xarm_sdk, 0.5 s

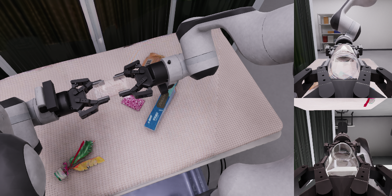R 470 -32 238, 0 100 0, -100 0 1, 53. L 470 30 237, 0 -100 0, -100 0 0, 51. Camera 98 13 893, 41 -15 -90, -35 -94 0
right.set_servo_cartesian([469.6, -32.4, 237.9, 94.0, 89.5, -176.0])
right.set_gripper_position(529)
left.set_servo_cartesian([469.8, 30.1, 236.9, -175.4, -89.9, -94.6])
left.set_gripper_position(511)

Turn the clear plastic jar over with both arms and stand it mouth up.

right.set_servo_cartesian([470.8, -35.7, 238.0, 104.9, 89.8, -165.2])
right.set_gripper_position(848)
left.set_servo_cartesian([468.7, 29.1, 236.6, -215.5, -89.9, -54.4])
left.set_gripper_position(113)
